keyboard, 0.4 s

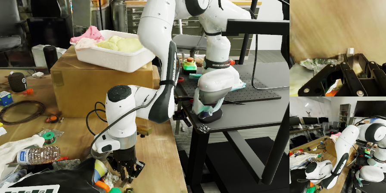R -62 646 549, 3 100 0, 91 -3 -41, 29. Camera 659, 0 50 87, 100 0 0

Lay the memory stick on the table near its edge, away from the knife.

> x29
